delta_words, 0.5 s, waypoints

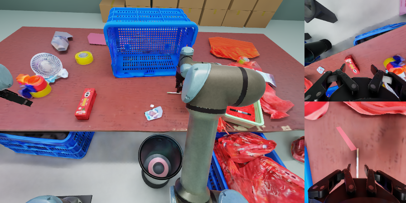R 222 721 748, 0 100 0, 1 0 -100, 50. L -552 491 405, 19 93 30, -91 5 41, 88. Camera 769, 3 76 65, 100 -4 0

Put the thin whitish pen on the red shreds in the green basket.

R right 5 down 32 ccw 1 close 4 L right 0 tipaway 0 close 1
